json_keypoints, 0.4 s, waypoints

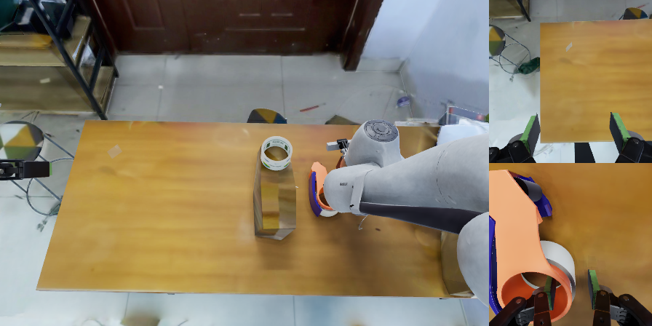R 452 -289 35, -2 -1 -100, 21 -98 1, 43. L 348 406 398, 49 -1 -87, 0 -100 1, 88. Camera 69 -10 954, 47 1 -88, 2 -100 0
{"right": {"points": [453.7, -288.4, 154.6, 445.0, -258.5, 34.5, 458.0, -320.4, 34.8]}, "left": {"points": [290.1, 406.6, 503.0, 348.5, 352.2, 398.5, 348.5, 459.8, 397.8]}}

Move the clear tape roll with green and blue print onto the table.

{"right": {"points": [463.5, -260.7, 245.1, 459.8, -228.6, 125.2, 465.1, -292.3, 125.0]}}
